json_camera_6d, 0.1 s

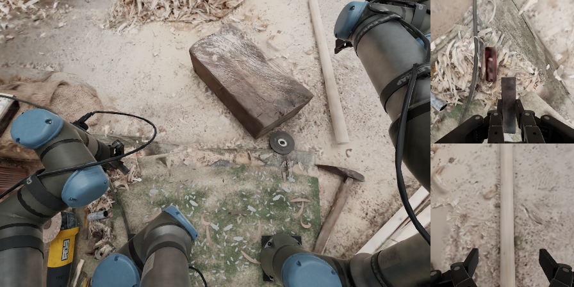R 483 -334 704, 1 3 100, 100 1 -1, 88. L -329 67 645, -1 29 96, 65 -72 23, 22. Camera 752, 0 -28 -96
{"right": {"position": [0.483, -0.334, 0.704], "rotation": [0.007, -0.999, 0.033, 1.000, 0.007, -0.009], "gripper": 0.088}, "left": {"position": [-0.329, 0.067, 0.645], "rotation": [-0.761, -0.624, 0.180, 0.649, -0.725, 0.231], "gripper": 0.022}}

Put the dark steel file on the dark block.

{"right": {"position": [0.484, -0.320, 0.677], "rotation": [0.008, -0.999, 0.032, 1.000, 0.008, -0.008], "gripper": 0.088}, "left": {"position": [-0.329, 0.067, 0.645], "rotation": [-0.761, -0.624, 0.180, 0.649, -0.725, 0.231], "gripper": 0.000}}
